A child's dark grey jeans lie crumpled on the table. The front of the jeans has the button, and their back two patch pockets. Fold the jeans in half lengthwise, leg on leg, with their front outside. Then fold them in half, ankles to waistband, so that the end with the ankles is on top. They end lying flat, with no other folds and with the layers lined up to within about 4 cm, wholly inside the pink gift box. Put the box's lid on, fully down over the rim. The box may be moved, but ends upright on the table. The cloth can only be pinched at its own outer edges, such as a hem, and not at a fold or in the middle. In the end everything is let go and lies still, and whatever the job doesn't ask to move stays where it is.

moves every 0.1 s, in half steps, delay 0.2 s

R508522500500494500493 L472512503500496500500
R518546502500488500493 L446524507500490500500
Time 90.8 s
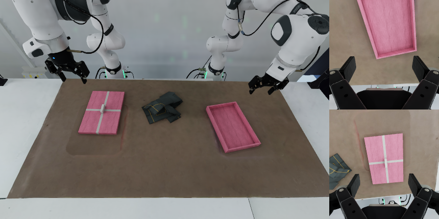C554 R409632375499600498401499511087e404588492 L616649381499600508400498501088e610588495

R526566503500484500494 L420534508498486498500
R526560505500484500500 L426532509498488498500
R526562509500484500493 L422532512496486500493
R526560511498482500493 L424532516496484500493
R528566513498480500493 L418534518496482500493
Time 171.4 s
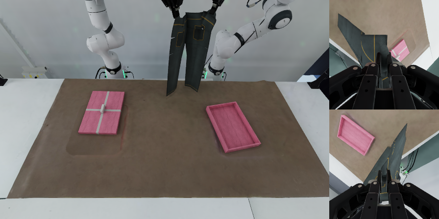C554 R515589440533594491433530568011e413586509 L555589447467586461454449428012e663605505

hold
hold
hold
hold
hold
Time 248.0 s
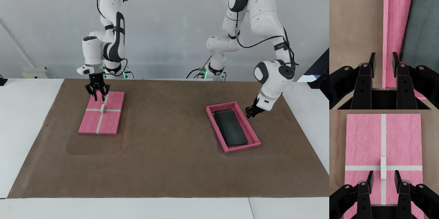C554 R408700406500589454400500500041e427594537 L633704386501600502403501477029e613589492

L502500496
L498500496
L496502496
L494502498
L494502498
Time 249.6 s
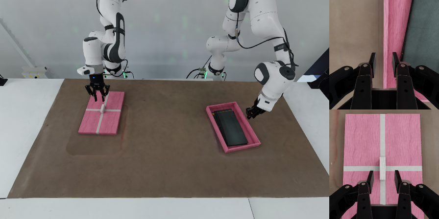C554 R407702406499588453400500501041e426593534 L634707384500600500403500478029e613589491

R504550488 L496536506
R504546486 L496534508
R504540486 L494530508
R504532484 L494528508
R504520484e493494454 L494520508
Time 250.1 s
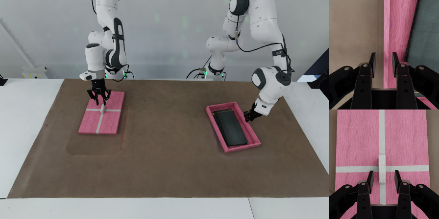C554 R407711405499589454400500502041e421589524 L634714384500600501403500478029e614591487

R506516482e495494458 L494518506
R506512478 L494516506
R502514476 L494518506
R500518476 L494520508
R498516480 L494516508
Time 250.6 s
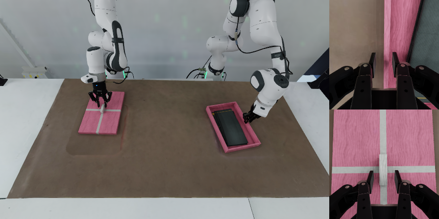C554 R408715404500589454400500501041e419587517 L634717384500600501403500477029e614591485

R500512482 L494512508
R500506484 L494506508
R500502484 L494504506
R498500486 L494502508
R498500486 L494502508
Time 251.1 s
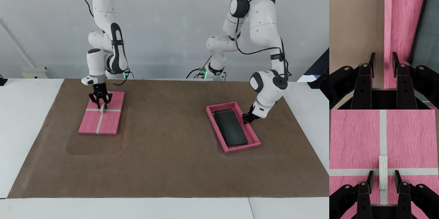C554 R408717403499589454400500501041e417587513 L634719384500600501403500477029e614592484

R498500488 L494502506
R498502492 L494500506
R500504496 L494498504
L496496502
L498496502
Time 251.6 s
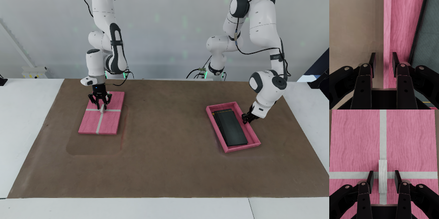C554 R407717402500589454400500500041e417587511 L634720385500600501403500478029e614592484

L498494502
L500494502
L500494502
L500494502
L500496502
L500498504
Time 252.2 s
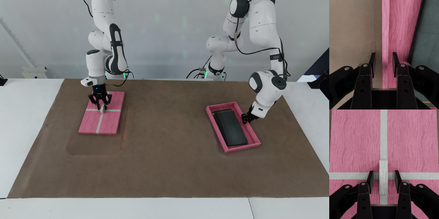C554 R408717401500589454400501500041e417587510 L634720385500600501402500478029e614592484

L500500504
hold
hold
hold
hold
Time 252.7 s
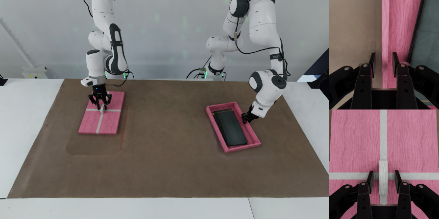C554 R408717401500589454400500500041e417587510 L634720385500600500402500478029e614591485

hold
R498498502500500500460 L500500500500500500472
R498498502500500500460 L500500500500500500472
R498498502500500500460 L500500500500500500472
R498498502500500500475 L500500500500500500488
R498498502500500500485 L500500500500500500491
R500498502500500500485 L500500500500500500491
